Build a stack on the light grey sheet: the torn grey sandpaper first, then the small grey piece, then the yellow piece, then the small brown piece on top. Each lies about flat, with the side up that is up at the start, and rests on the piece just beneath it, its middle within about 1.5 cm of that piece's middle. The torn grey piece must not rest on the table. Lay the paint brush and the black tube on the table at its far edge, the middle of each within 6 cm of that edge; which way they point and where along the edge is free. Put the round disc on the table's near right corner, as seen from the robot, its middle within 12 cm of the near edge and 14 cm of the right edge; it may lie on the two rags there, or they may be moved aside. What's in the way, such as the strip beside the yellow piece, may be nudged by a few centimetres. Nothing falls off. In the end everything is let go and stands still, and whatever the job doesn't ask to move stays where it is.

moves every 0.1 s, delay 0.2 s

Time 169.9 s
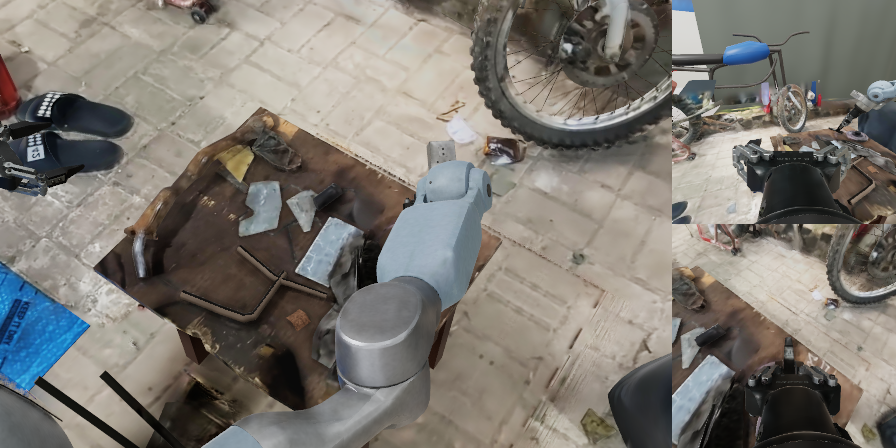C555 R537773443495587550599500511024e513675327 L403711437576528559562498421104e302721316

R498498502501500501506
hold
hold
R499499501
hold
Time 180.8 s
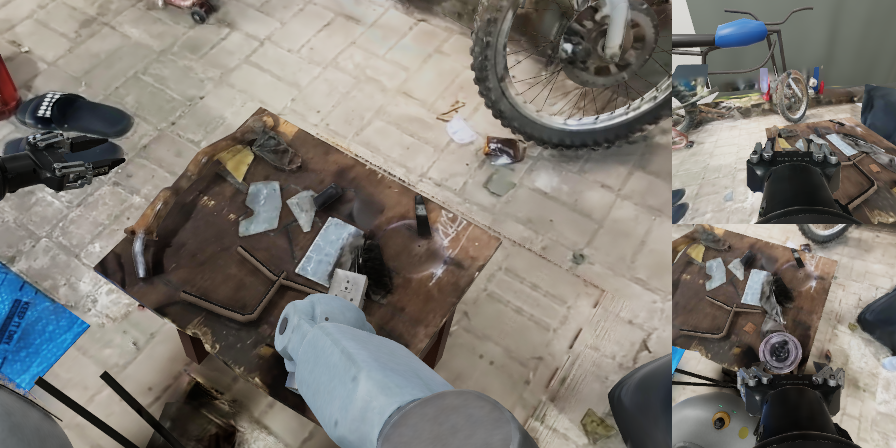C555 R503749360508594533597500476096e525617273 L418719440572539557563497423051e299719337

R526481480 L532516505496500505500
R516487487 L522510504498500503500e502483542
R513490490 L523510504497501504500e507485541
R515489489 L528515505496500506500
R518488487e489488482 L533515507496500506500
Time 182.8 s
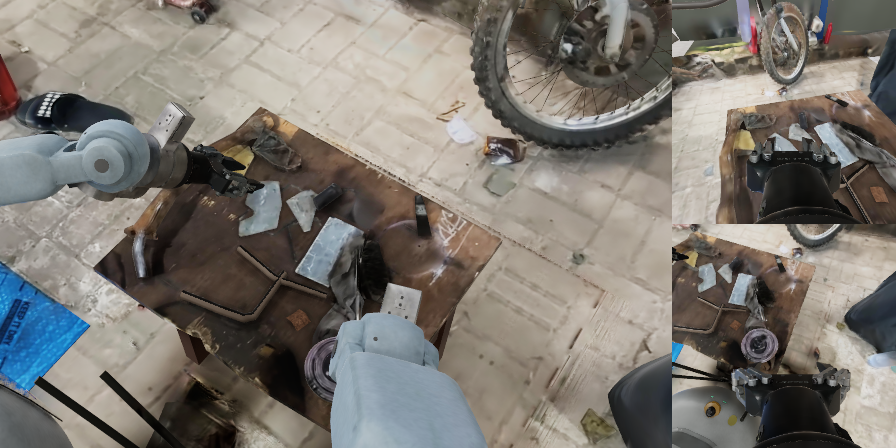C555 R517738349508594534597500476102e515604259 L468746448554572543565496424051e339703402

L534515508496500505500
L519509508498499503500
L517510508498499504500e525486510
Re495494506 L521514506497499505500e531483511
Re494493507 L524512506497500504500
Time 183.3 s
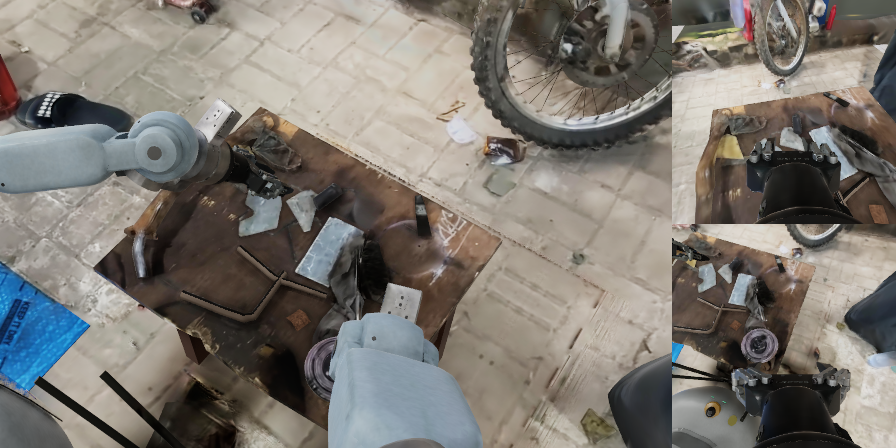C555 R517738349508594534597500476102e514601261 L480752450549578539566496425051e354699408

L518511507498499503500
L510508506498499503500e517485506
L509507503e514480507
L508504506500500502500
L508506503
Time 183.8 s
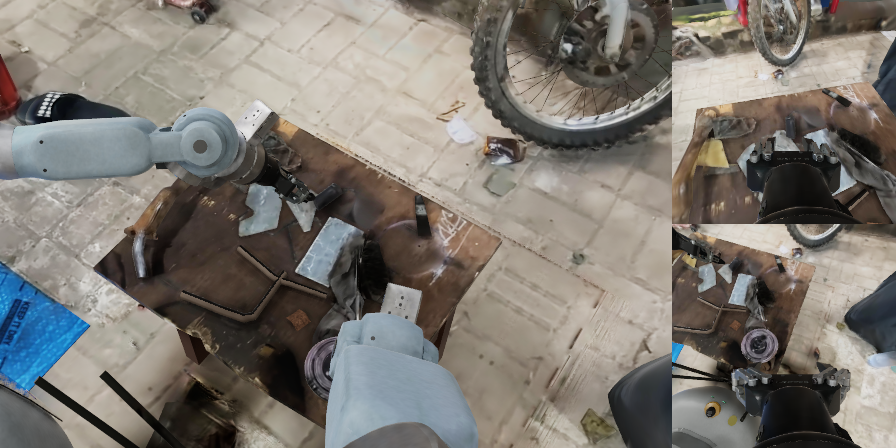C555 R517738349508594534597500476102e512600263 L489758452544583535567496426051e367693411

L507505501499500501500e511485504
L505505502e510480506
L505503504500500502500
L506504503
Re497497504 L506503502
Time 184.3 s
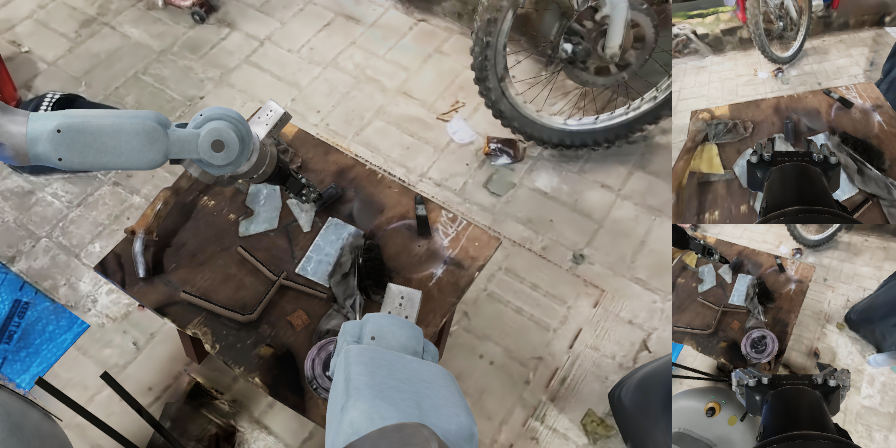C555 R517738349508594534597500476102e512600263 L492761453542584534567497426051e372686413

Re497497504 L503502501e507485503
Le504485503
L500498503
hold
hold
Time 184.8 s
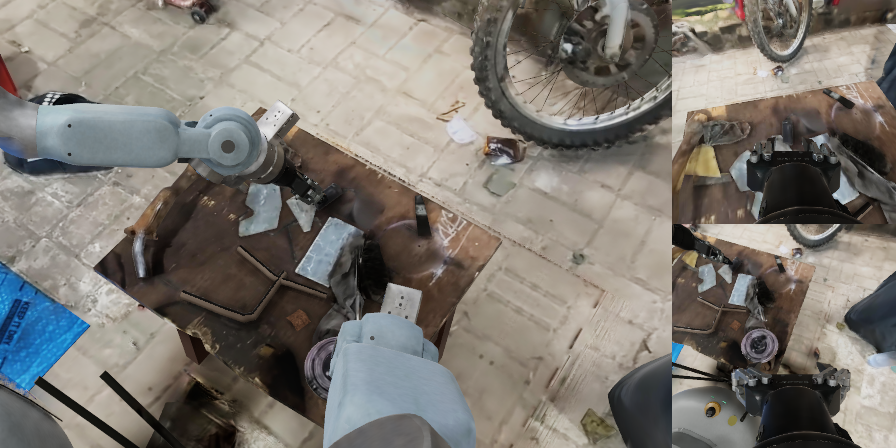C555 R517738349508594534597500476102e511599264 L494762453541585534567497426051e375683414

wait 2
L505506504499499500500
L508512507
L507515508
L502512505e511488501
L502510503e510484502
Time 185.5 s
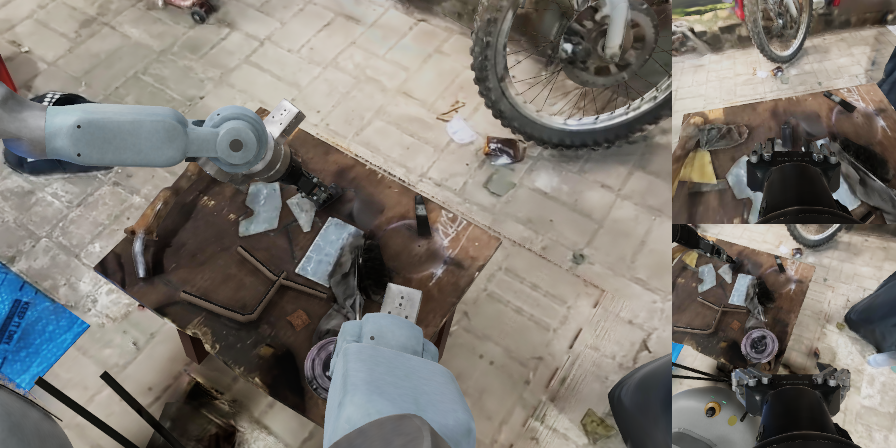C555 R517738349508594534597500476102e511599264 L496764455541585533568496426051e378682413

L502506506
L502507505
L502507504
L502508503e509492500
L502509502e510489500
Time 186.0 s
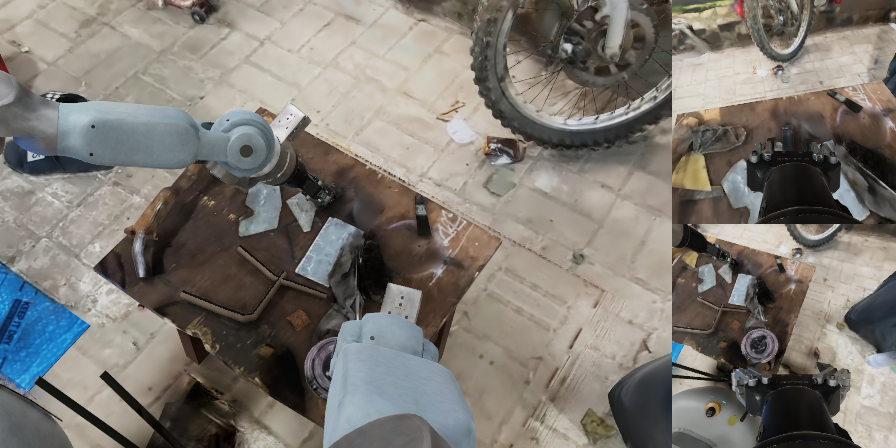C555 R517738349508594534597500476102e511599264 L498768457541585534568496427051e382679413

L501506505
L501503504501499501463
L500502501501499501463
L500501499500500500473
L499501500500500500491
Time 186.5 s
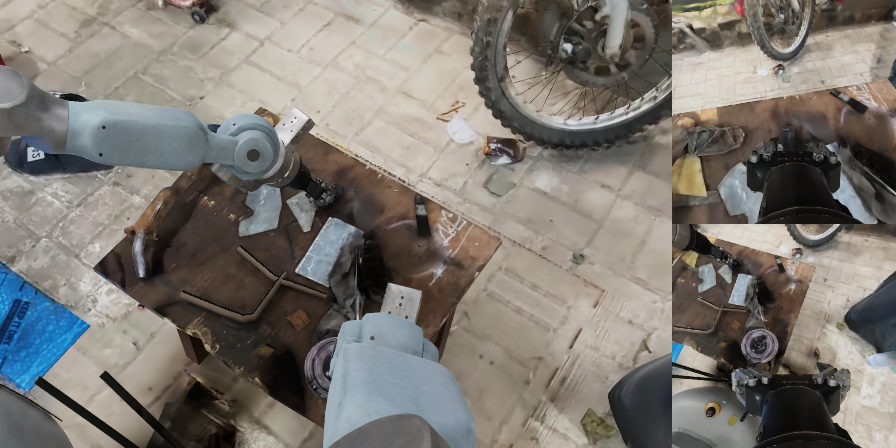C555 R517738349508594534597500476102e511599264 L499771458540585534568497427032e385677413

L499501499500500500491
L499501499500500500491
hold
L498501500
L498501500
L499501500
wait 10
L499490501
L500480501
L508477515
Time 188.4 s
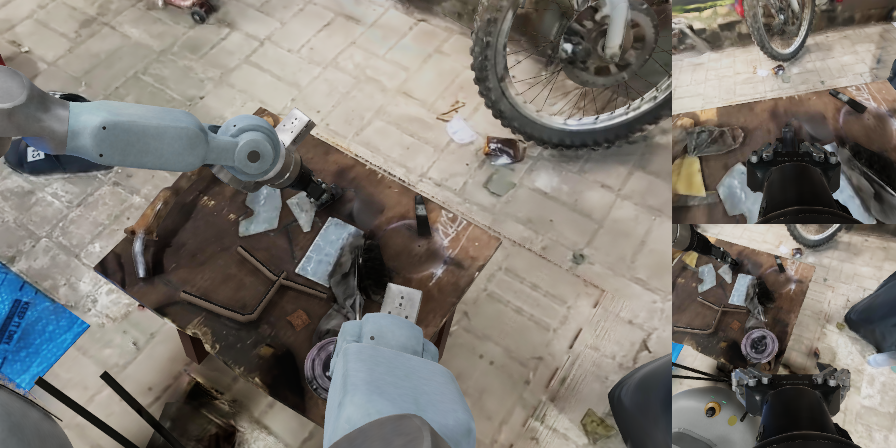C555 R517738349508594534597500476102e511599264 L499771458540585534568497427023e386677413

L517480526500499499490
L513487525e520486496
L511494523e520488495
L510500523501499500490
L509502522
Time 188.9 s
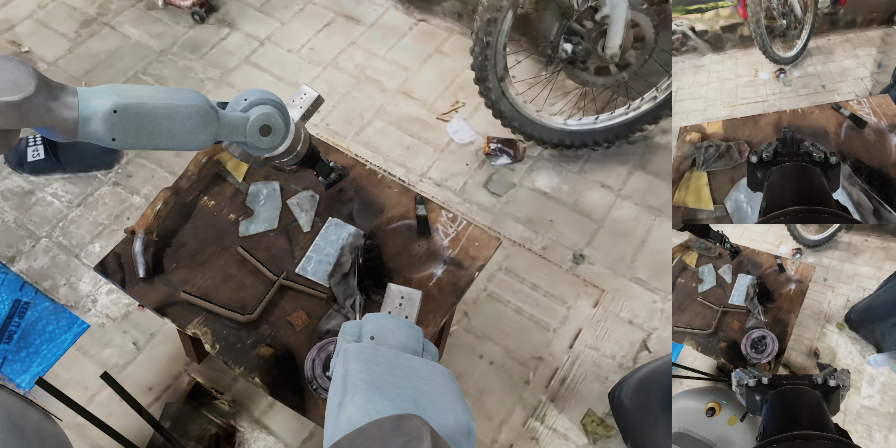C555 R517738349508594534597500476102e511599264 L503765465540585533569496428022e390673412

L508502518
L504503512
L503504506
L503506503e510496496
L503507501e510495496
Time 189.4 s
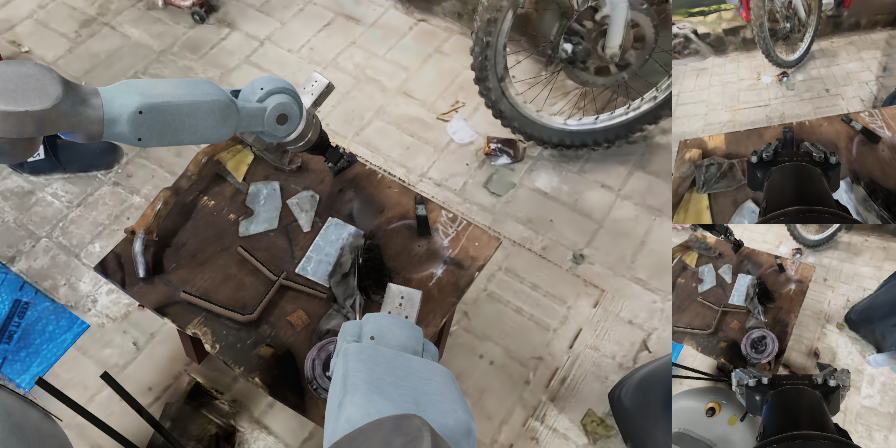C555 R517738349508594534597500476102e511599264 L506766473540585535570497428022e398673409

L502504504
L503503504
L504504502
L503505501
L502502501500499500523
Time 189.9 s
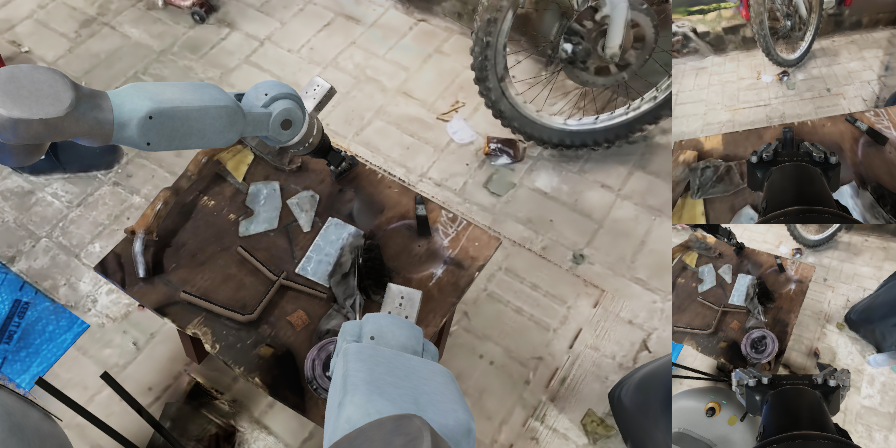C555 R517738349508594534597500476102e511599264 L507770474540585535570497428022e401673408

L501500500500499500523
L502499499500500500519
L502498499500500499506
L502498499
L502499499e502495500
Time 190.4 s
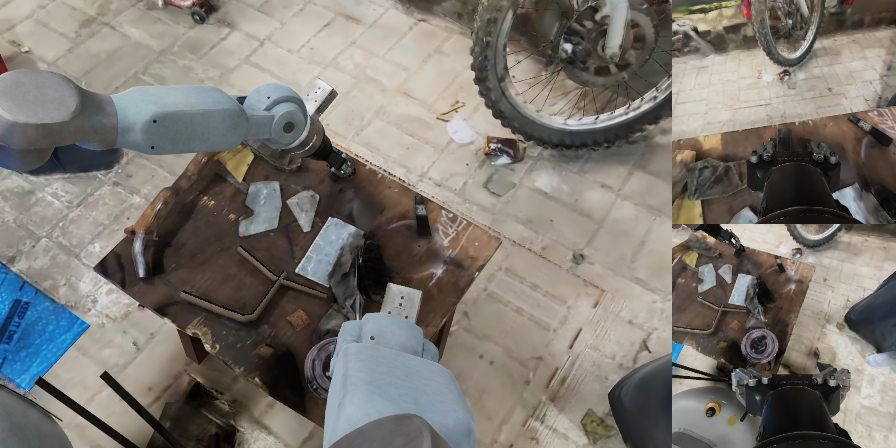C555 R517738349508594534597500476102e511599264 L507771474539585535570497429043e402674407

Le503495499
L502497500
L503496500
L502496500
L502496500
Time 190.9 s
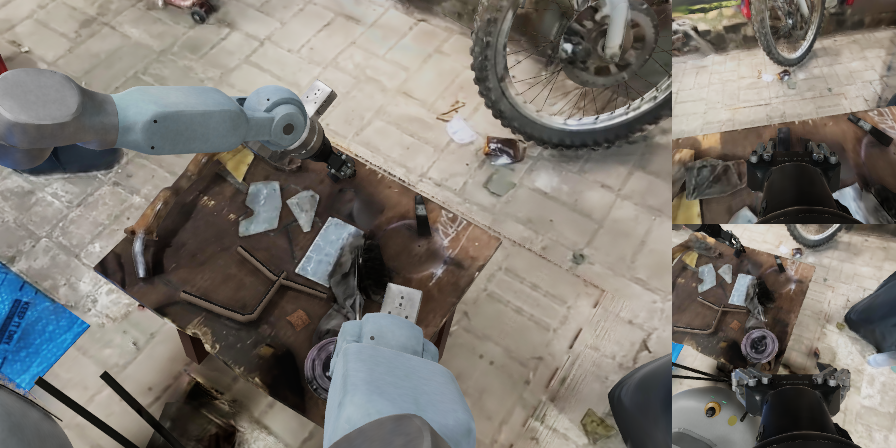C555 R517738349508594534597500476102e511599264 L507771474539585535570497429044e402673407

L502497500
L502497500
L502497500
L502497500
L502497500
L501498500
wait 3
L497487495499498501500
L492475492498495501500
L485472489497490501534
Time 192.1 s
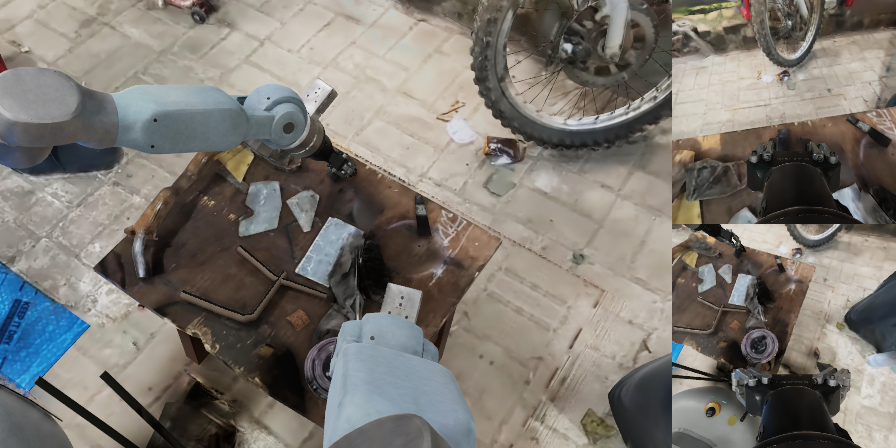C555 R517738349508594534597500476102e511599264 L507770474539585535571497430044e402672408

L477479485496486502534
L473490482495484502524
L471496482495484501508
L468500483495484502500
L468500484494484502500
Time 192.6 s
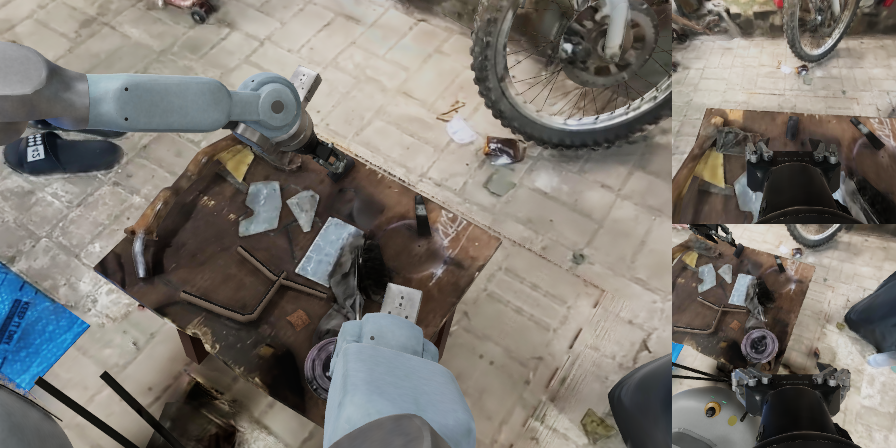C555 R517738349508594534597500476102e511599264 L495762468527589537586495449076e394667412

L471499484494484502500
L472500487495483502500e486515503
L484500491497490501500e490518501
L487505489496493501500
L483504491497492501500
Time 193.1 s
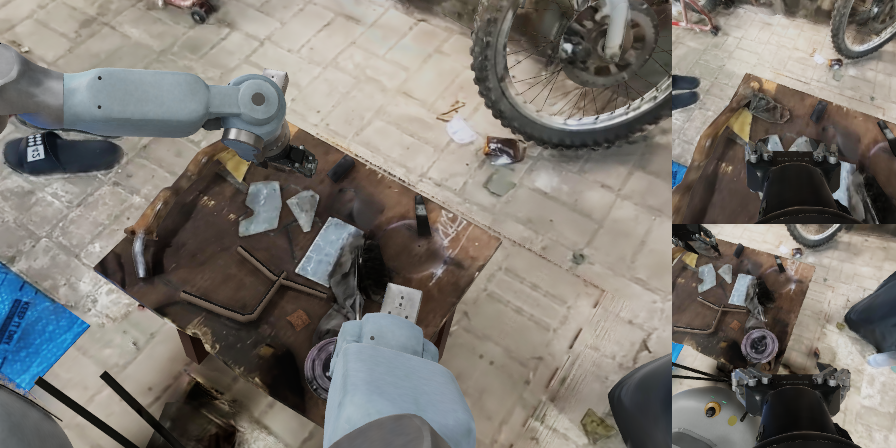C555 R517738349508594534597500476102e511599264 L478761462513593535597495476077e386669414

L483504492498492501500
L486504492498493501500e492513500
L492503494498496501500e495513499
L493504495498496500500
L492504497499496501500
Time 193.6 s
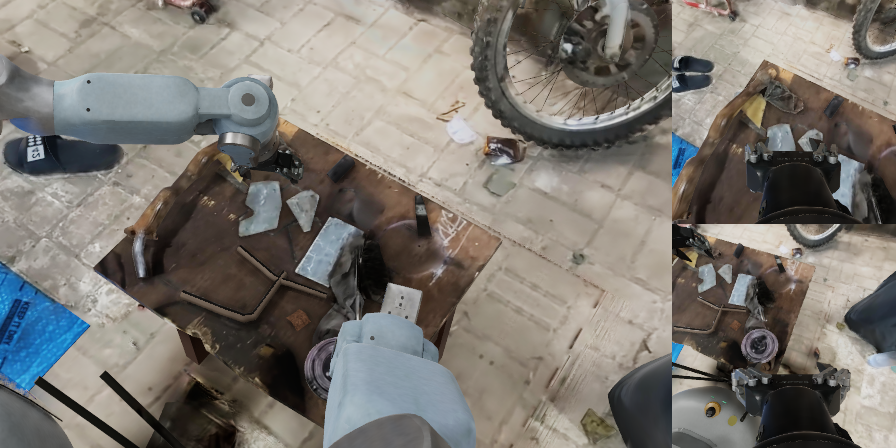C555 R517738349508594534597500476102e511599264 L471763458508594533599496488077e382673414

L492504496498496501500
L493504495498497501500
L492503496499497501500
L492504496499497501500
L495503497e497508499
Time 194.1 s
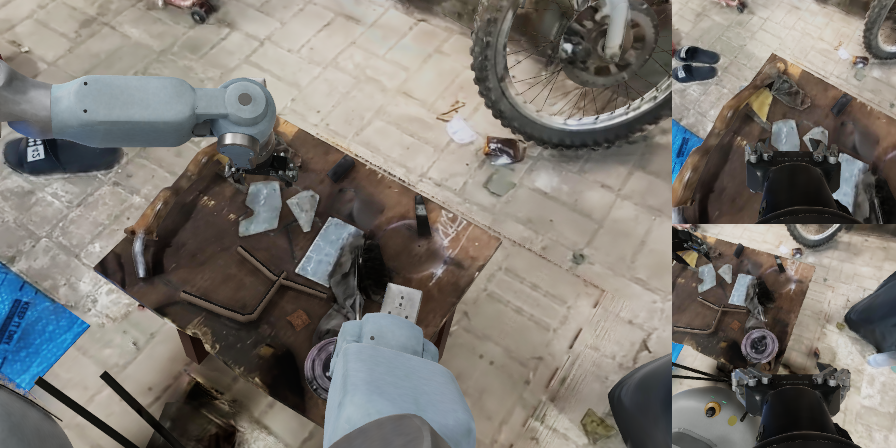C555 R517738349508594534597500476102e511599264 L468764456505595531600497495077e381675414

L498502499e498507499
L499502499
hold
hold
hold
